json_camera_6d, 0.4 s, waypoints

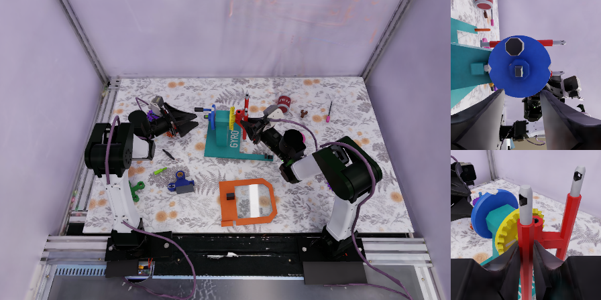R 67 -100 970, -68 -69 24, 73 -59 34, 14. L -114 -109 1016, 85 -46 26, -1 -51 -86, 39. Camera 965, -1 -51 -86
{"right": {"position": [0.067, -0.100, 0.970], "rotation": [0.092, -0.410, -0.907, 0.728, -0.594, 0.342], "gripper": 0.014}, "left": {"position": [-0.114, -0.109, 1.016], "rotation": [-0.531, -0.726, 0.438, -0.014, -0.509, -0.860], "gripper": 0.039}}

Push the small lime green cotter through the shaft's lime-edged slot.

{"right": {"position": [0.067, -0.100, 0.970], "rotation": [0.092, -0.411, -0.907, 0.728, -0.593, 0.343], "gripper": 0.000}, "left": {"position": [-0.114, -0.109, 1.020], "rotation": [-0.544, -0.707, 0.452, -0.013, -0.531, -0.847], "gripper": 0.040}}
